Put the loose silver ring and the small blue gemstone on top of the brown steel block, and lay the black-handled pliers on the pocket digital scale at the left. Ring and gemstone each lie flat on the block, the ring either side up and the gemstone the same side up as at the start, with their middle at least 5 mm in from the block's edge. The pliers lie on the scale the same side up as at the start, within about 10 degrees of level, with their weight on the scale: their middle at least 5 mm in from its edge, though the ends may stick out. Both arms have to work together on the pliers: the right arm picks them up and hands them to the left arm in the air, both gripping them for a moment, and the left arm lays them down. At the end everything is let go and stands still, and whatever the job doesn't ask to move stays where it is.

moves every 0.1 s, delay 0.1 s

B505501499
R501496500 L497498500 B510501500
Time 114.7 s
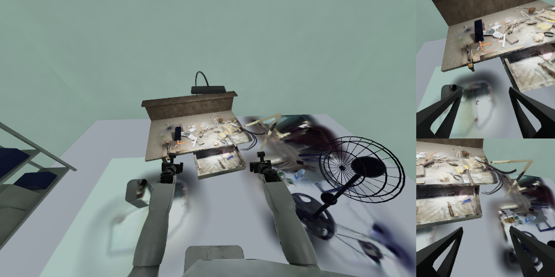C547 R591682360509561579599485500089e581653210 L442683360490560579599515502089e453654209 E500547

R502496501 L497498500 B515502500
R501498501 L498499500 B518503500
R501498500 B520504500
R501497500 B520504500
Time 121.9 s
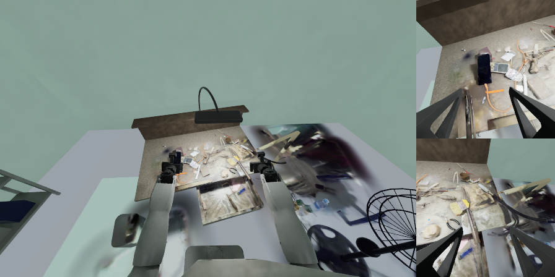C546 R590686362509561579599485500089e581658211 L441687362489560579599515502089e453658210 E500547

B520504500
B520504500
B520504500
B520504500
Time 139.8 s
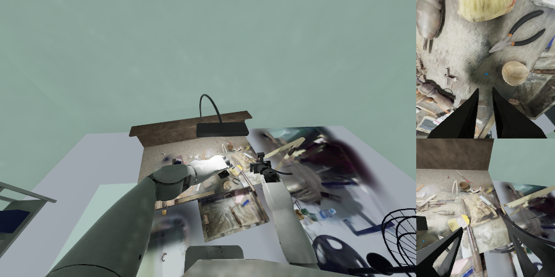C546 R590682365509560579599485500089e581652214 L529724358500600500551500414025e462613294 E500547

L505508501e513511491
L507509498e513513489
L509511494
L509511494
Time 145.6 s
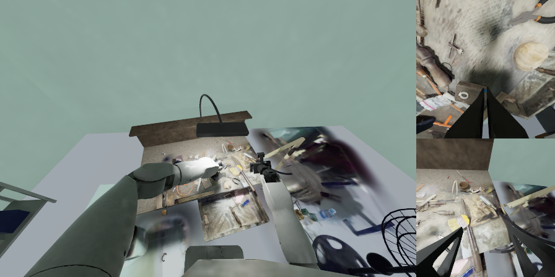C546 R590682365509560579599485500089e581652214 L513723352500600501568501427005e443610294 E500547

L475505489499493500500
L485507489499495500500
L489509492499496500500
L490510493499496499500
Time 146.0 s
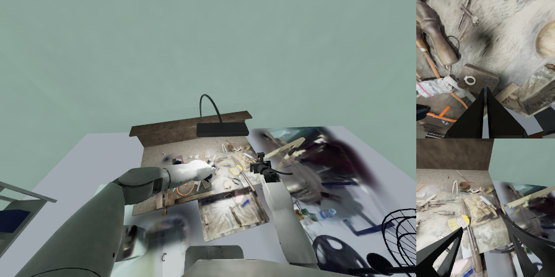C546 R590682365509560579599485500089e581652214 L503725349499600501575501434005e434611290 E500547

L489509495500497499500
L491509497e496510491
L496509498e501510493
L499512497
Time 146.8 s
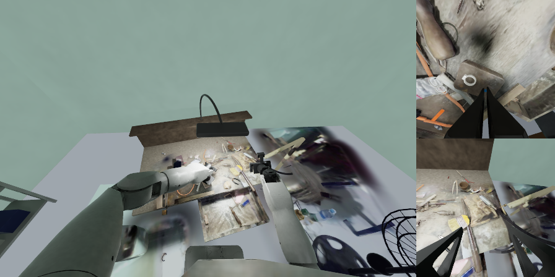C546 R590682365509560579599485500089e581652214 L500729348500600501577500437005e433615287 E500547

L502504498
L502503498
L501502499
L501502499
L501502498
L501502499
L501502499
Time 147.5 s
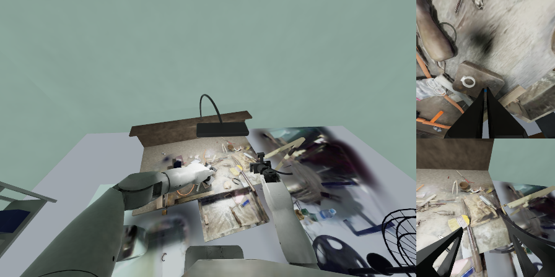C546 R590682365509560579599485500089e581652214 L500730348500600500577500436005e433615287 E500547

hold
hold
hold
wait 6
L500502500500500500517
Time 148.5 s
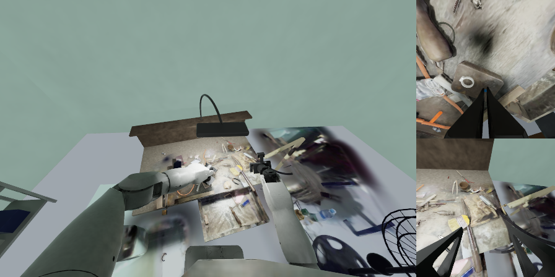C546 R590682365509560579599485500089e581652214 L500730347500600500577500436005e434615287 E500547

L499502500500500500517
L500501500500500501511
hold
hold
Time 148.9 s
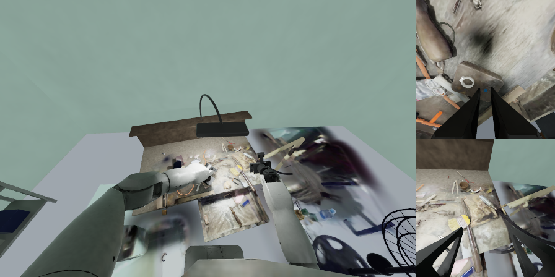C546 R590682365509560579599485500089e581652214 L500730347500600501577500436020e434615287 E500547

hold
R498504499497499501500 L499496500
R495507499493498501500 L499490500
R491510499488497502494 L499478501
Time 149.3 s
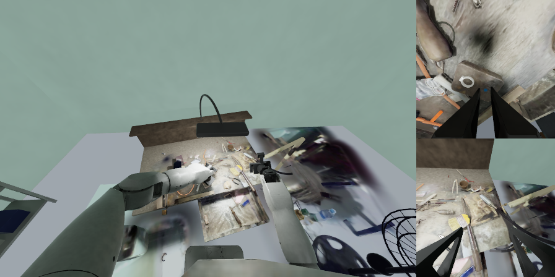C546 R590684364508563577599485501089e581652214 L500730347499600500577501436020e433615287 E500547

R489509501486497503494 L498467503
R489509502486497503492 L497467508507497498510
R489510502486496503495 L497471515514495497510
R492517494484496503492 L497482509516493496517
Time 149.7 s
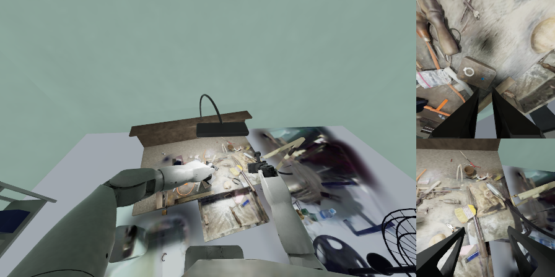C546 R585688364502577564599490508080e584651220 L502719348501600507578503438026e427610288 E500547

R496504499489498502495e604461528 L496496493508496499512
R501505497485498500500e617453540 L497498490508496498507e485509481
R499514494480497501500e617444554 L499493500514494496512e484512478
R497518493475496501500e610435568 L501490500517492495512
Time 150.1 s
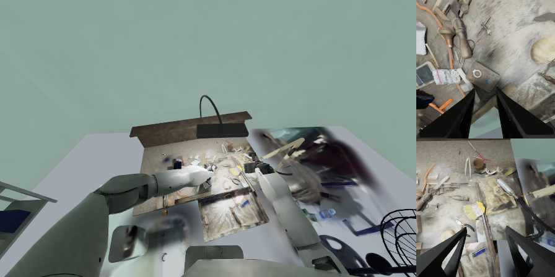C546 R578692365495581558599496513074e599648227 L502717350504597524583511445042e422613283 E500547

R497525489473492499491e603428574 L497494498516492496518
R501528487474489496491e593424577 L498495497516492496512
R508527488476485492491e580423576 L499494499517492496517e493517474
R513526489478483490500e567424575 L500493501517492496512e496519473
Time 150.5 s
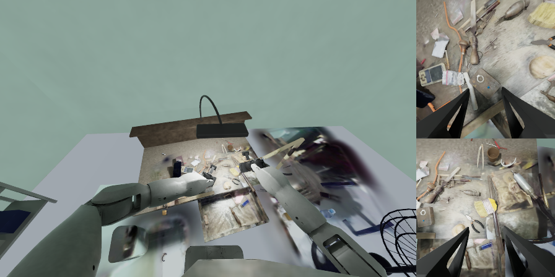C546 R567696364487588545597502524064e616638240 L503714351505587548589518458063e417618275 E500547

R512527489480480488493e554426574 L500497498517492496510
R510527490482478488495e543428574 L500500495516493497505
R508528491483476487493e532431574 L500500496516493497500
R506527493484474487500e521433574 L501497500517493496500e507517478
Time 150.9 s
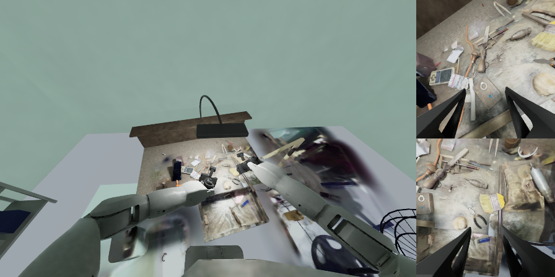C546 R563701362487593533593500538056e625628253 L502712353502572569594522474075e417625266 E500547

R504526495484473487494e511437574 L504497500517493495500e512520476
R502526496485471487500e502440574 L503502497516492495500
R500525498485470486493e493442574 L502505495516492496500
R498524500486469486495e484446573 L503502498517492497500
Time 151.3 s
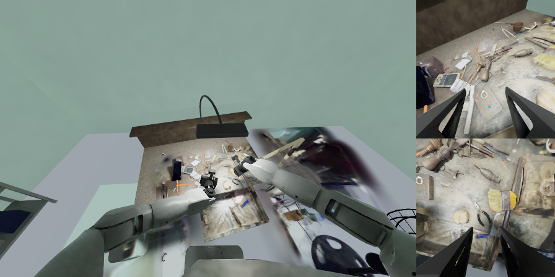C546 R558707359487597522584500554049e626619266 L503710354498552586597521490075e421632259 E500547

R496523503487469486493e476451570 L504500500517493496500e526522474
R491521504488468487500e467457567 L505500501517493496500e530525469
R487519506488469488493e461464561 L503503497517492495500e536528461
R488515508490471489500e460472552 L504509491513493496500
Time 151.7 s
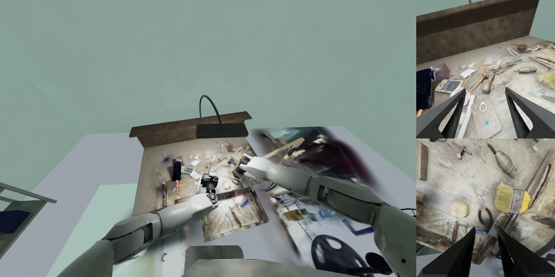C546 R556715356491599509570500571040e623611278 L503708358491527596599517505075e430639251 E500547

R491508512493478491500e465481538 L506510488507495497500
R493502514497487494500e474492521 L504505494504497498500e522511479
R492500512501496499500 L500499501504498499500
R494504504 L500499500503498499500
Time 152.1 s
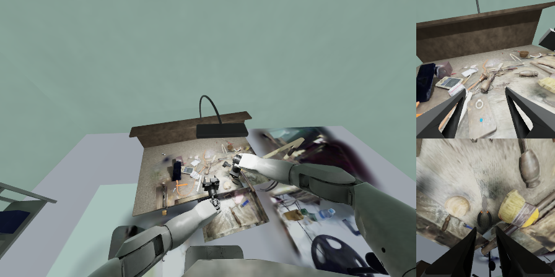C546 R553719360500600501551500586037e612606289 L505711354486517598599512512075e441646241 E500547

R501510496 L500499500503498500500e514505486
R501511494 L501497502503499499500e517506482
R499508496e494510494 L503501496502499498500
R498505499e495509494 L505504492
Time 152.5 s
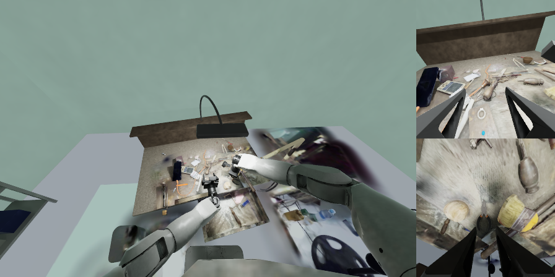C546 R553722360499600501551499586037e610607289 L503709357483512598598511515075e446648237 E500547

R498504497 L501502497e509502490
R499503495 L499498501e508502492
R499499499
L502500498
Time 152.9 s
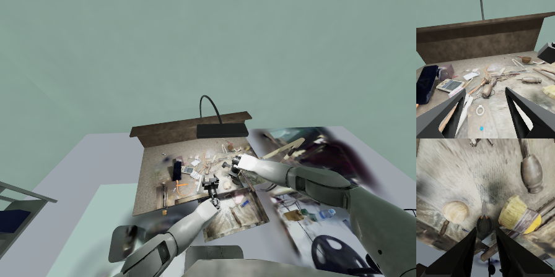C546 R553723359499600501551500586037e610610288 L504710355484511598598510515075e448649234 E500547

L499498502
L497497503
L499498501
hold
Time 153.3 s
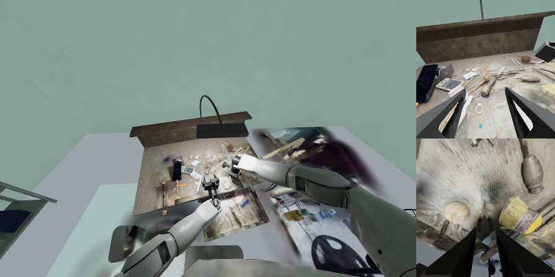C546 R552723359499600501551500586037e610610288 L504710355484511598598510515075e448649234 E500547

hold
hold
hold
hold
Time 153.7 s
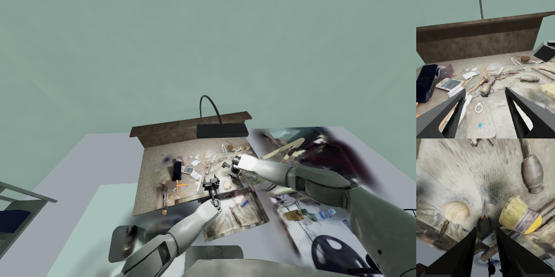C546 R553723359499600501551500586037e609610288 L505710355484512598598510515075e448649234 E500547

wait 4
R498510499500501499500
R496519499500502499500
R494516497
R494516495
R496514499
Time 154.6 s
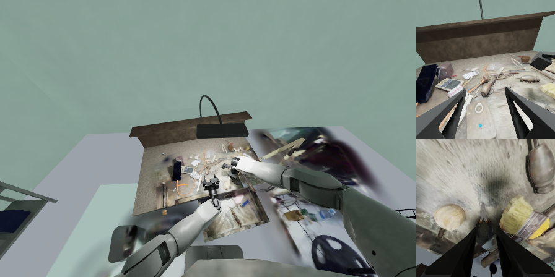C546 R552729359501600500553499585037e605613287 L505710355484512598598510515075e448649234 E500547

R499512500e489511494
R498509500e491510494
R498509499
R499510497
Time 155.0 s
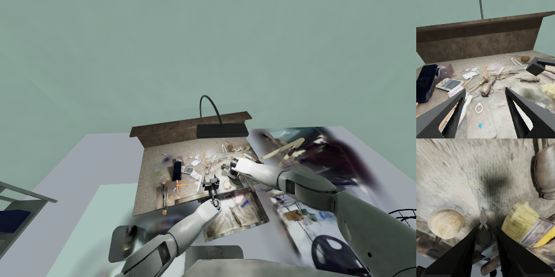C546 R552733360500600501553499585037e601616286 L505710355484512598598510515075e448649234 E500547

R499509497
R499504499
R499502500
R499503501
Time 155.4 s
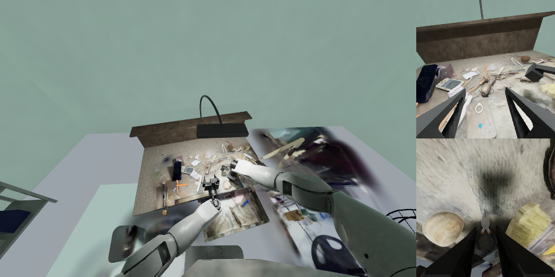C546 R552736359500600501553499585037e599618285 L505710355484512598598510515075e448649234 E500547

R499504500
R499504499
R499502499
Re498503496
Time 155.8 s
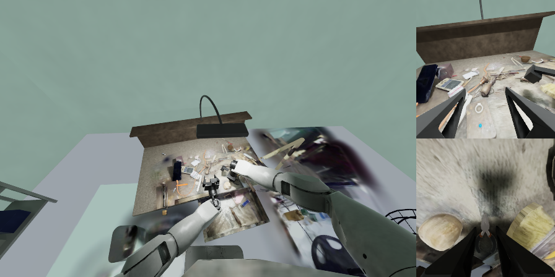C546 R552737359500600501553499585037e598618285 L505710355484512598598510515075e448649234 E500547

Re499503496
R499501498
R501500498
hold
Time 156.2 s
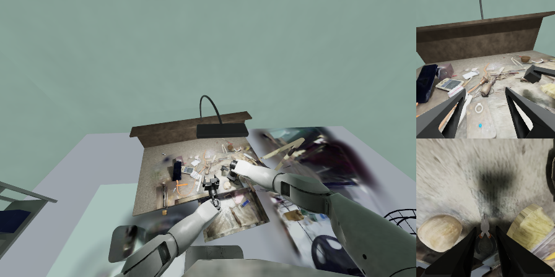C546 R551738360500600501553499585037e597619285 L505710355484512598598510515075e448649234 E500547

hold
hold
hold
hold
hold
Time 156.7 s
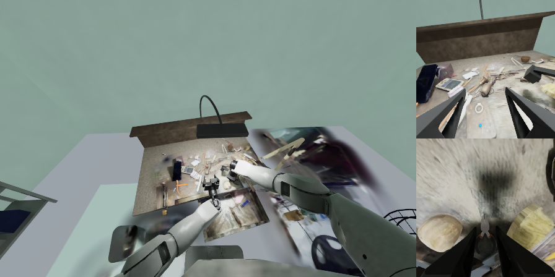C546 R551738360500600501553499585037e597619284 L505710355484512598598510515075e448649234 E500547

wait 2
R500499499500501500464
R499499500500501500464
R502499503501500500478
R502498504501499500486
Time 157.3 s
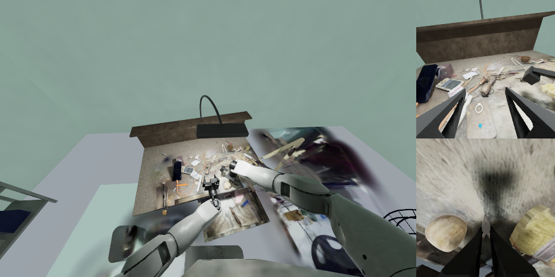C546 R550738358499600499554501584015e597619284 L505710355484511598598510515075e448649234 E500547

R502498504501499500486
R503498504501500499486
R502485504
R503472504 L500498501
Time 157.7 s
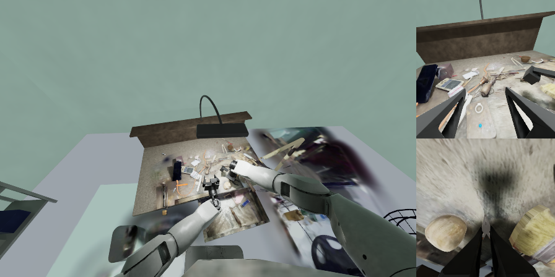C546 R550738358499600499553501584015e598619284 L505710355484511598598510515075e449649234 E500547

R498461506502501500490 L500498501e512503487
R497457513503503501490 L500498501e516504483
R496460516503503501490 L503502495
R487466516505507504490 L508503494
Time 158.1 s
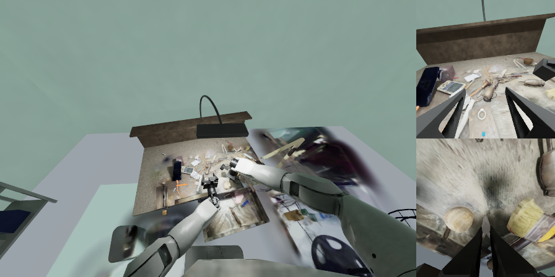C546 R549727357499600500555501583015e605616284 L503709356483511598598510516075e451650231 E500547

R480470516507512505490 L499498502e515502486
R484479511505509504490e506485509 L493495506e517503484
R483480512504508504490 L498498501
R476474520507512505490 L507501496
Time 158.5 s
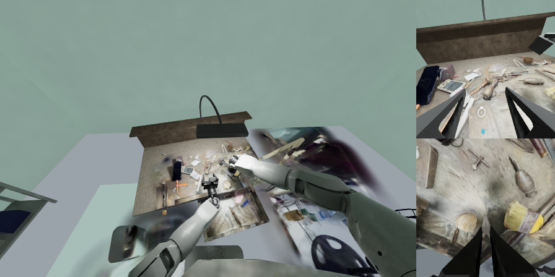C546 R544719360494600506566499575015e609613285 L503710357483511598598510516075e455651227 E500547

R479477517506509505490 L503499499
R477480511505508505490 L496497503e517501486
R474478515506512506490 L495496504e519501486
R478484509504509505490e495497504 L501500498
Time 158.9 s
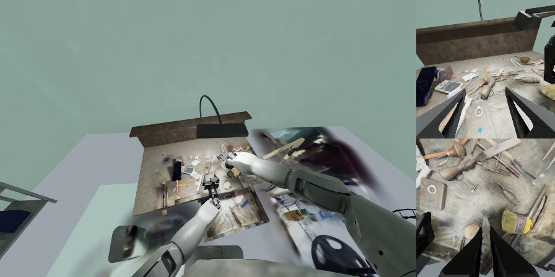C546 R537711368490598516577497564015e608614285 L503709357483511598598510515075e457652225 E500547

R474486505504509505490e495495506 L508502496
R475479514506512505490 L498498502
R470469527510516508490 L493496505e515500491
R466476518508515508490 L496497504e517500490
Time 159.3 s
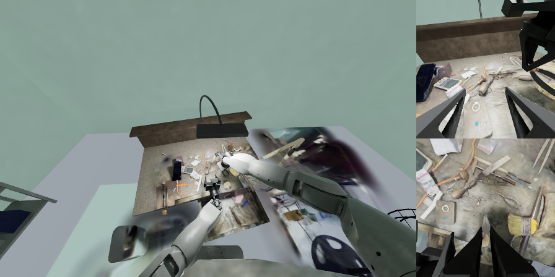C546 R528706371487596525587499550015e605617284 L506710356484512598598510514075e461652223 E500547

R462485510507513507490e482505501 L502500499
R463493505505511506490e481503504 L510501495
R471491507504508505490
R477487513506509505490 L493497504e511499495
